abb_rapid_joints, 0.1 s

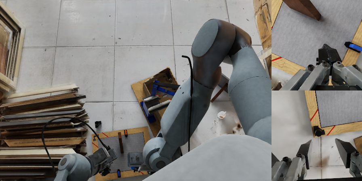R joints 6 68 -109 111 105 -26 46, 175 -85 100, 2 1 -100, 88 -47 1, 43. L joints 57 -60 18 -89 25 31 50, 274 43 39, 2 -37 -93, -100 -4 0, 0. Camera 105 27 1190, 32 -18 -93, -50 -87 0
T_ROB_R: MoveAbsJ [6.2,68.3,-108.5,111.1,105.3,-26.0,46.1], vmax, fine, tool0;
T_ROB_R: g_MoveTo 43.4;
T_ROB_L: MoveAbsJ [57.3,-59.8,18.4,-89.5,24.9,30.5,50.3], vmax, fine, tool0;
T_ROB_L: g_MoveTo 0.0;

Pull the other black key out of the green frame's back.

T_ROB_R: MoveAbsJ [6.8,69.6,-110.2,110.4,103.1,-27.6,43.9], vmax, fine, tool0;
T_ROB_R: g_MoveTo 43.7;
T_ROB_L: MoveAbsJ [57.3,-59.8,18.3,-89.7,24.9,30.6,50.3], vmax, fine, tool0;
